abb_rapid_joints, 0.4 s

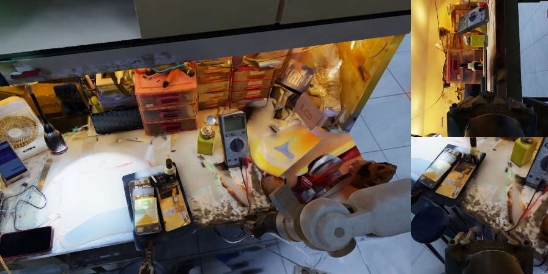R joints -11 44 -63 127 107 -20 61, 367 -25 100, 44 31 -84, 41 -91 -12, 29. L joints 78 -39 23 -83 41 15 -53, 416 232 24, 93 -36 0, 0 0 -100, 2. Camera 141 164 923, 53 -19 -83, -34 -94 0
T_ROB_R: MoveAbsJ [-11.3,44.4,-62.8,126.5,106.8,-20.0,61.1], vmax, fine, tool0;
T_ROB_R: g_MoveTo 29.1;
T_ROB_L: MoveAbsJ [78.4,-39.3,22.6,-83.1,40.8,14.7,-52.9], vmax, fine, tool0;
T_ROB_L: g_MoveTo 2.4;

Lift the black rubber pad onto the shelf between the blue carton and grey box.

T_ROB_R: g_MoveTo 28.6;
T_ROB_L: MoveAbsJ [84.7,-23.7,19.1,-98.5,35.4,15.2,-53.6], vmax, fine, tool0;
T_ROB_L: g_MoveTo 0.0;
